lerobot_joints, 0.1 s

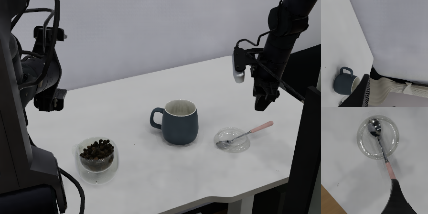R joints 3 102 -33 3 11 -59, 280 -278 124, 23 2 -97, 85 -48 19, 41. L joints -5 88 -20 35 -50 -103, 337 168 289, 79 -54 -29, 23 -18 96, 99. Camera -435 326 669, 76 -37 -53, -43 -90 0
{"right_j1.pos": 3.5, "right_j2.pos": 102.4, "right_j3.pos": -33.1, "right_j4.pos": 3.0, "right_j5.pos": 10.5, "right_j6.pos": -59.1, "right_grip.pos": 41, "left_j1.pos": -4.8, "left_j2.pos": 88.2, "left_j3.pos": -19.8, "left_j4.pos": 35.3, "left_j5.pos": -50.1, "left_j6.pos": -103.5, "left_grip.pos": 99}

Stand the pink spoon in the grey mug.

{"right_j1.pos": 0.6, "right_j2.pos": 103.6, "right_j3.pos": -37.4, "right_j4.pos": 3.0, "right_j5.pos": 18.4, "right_j6.pos": -66.7, "right_grip.pos": 40, "left_j1.pos": -4.8, "left_j2.pos": 88.2, "left_j3.pos": -19.8, "left_j4.pos": 35.3, "left_j5.pos": -50.1, "left_j6.pos": -103.5, "left_grip.pos": 100}
